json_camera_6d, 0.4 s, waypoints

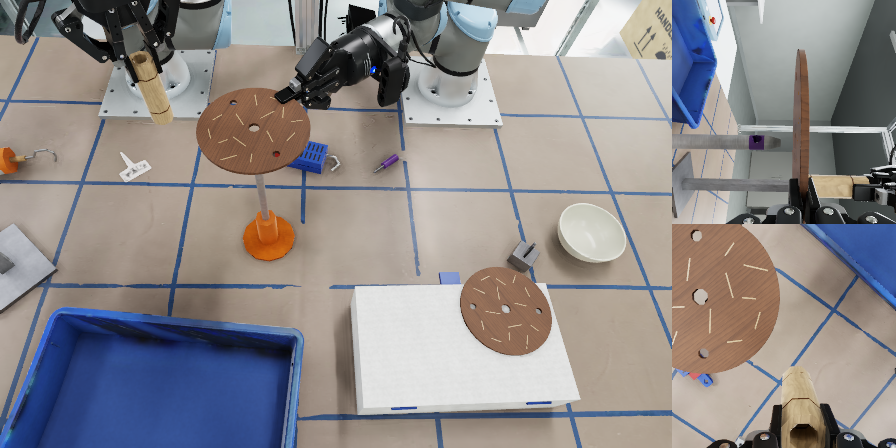R -239 -195 542, -6 51 86, -80 49 -34, 29. L -77 -188 654, -75 56 -34, 4 -48 -88, 6. Camera 813, 6 -50 -86
{"right": {"position": [-0.239, -0.195, 0.542], "rotation": [0.595, 0.707, -0.382, -0.802, 0.488, -0.345], "gripper": 0.029}, "left": {"position": [-0.077, -0.188, 0.654], "rotation": [0.657, 0.673, -0.341, 0.038, -0.481, -0.876], "gripper": 0.006}}

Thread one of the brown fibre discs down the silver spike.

{"right": {"position": [-0.239, -0.196, 0.542], "rotation": [0.595, 0.707, -0.382, -0.802, 0.488, -0.344], "gripper": 0.000}, "left": {"position": [-0.082, -0.178, 0.676], "rotation": [0.657, 0.674, -0.338, 0.039, -0.479, -0.877], "gripper": 0.000}}
